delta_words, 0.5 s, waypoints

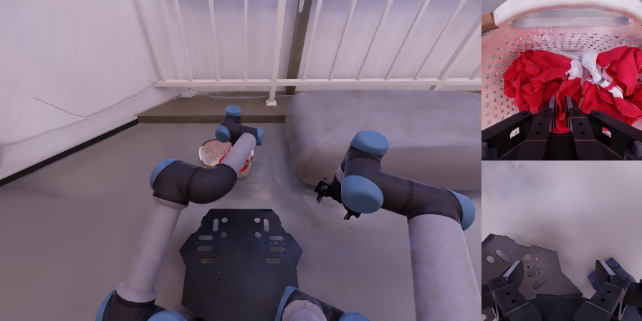R 297 627 370, -2 100 -2, 73 0 -68, 85. L -42 880 890, 1 100 0, 10 0 -99, 10. Camera 1002, -1 73 69, 100 1 0

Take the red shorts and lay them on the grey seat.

R left 8 up 4 away 12 tipaway 4 ccw 3 L right 1 up 91 away 4 tipaway 0 close 10
